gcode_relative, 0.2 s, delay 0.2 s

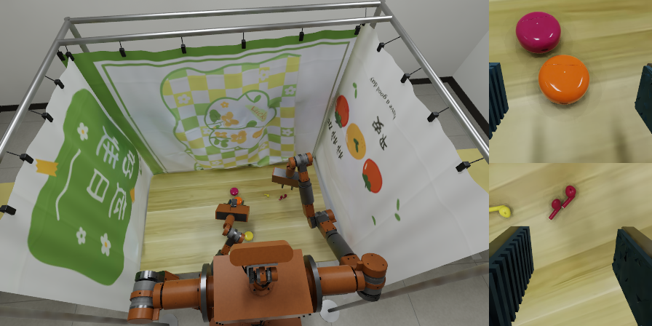R 499 -211 185, 13 -8 -99, -35 -94 3, 40. L 472 58 92, 74 -18 -65, -20 -98 4, 61. Camera -118 41 1395, 54 -3 -84, -8 -100 -2

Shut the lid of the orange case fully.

M2
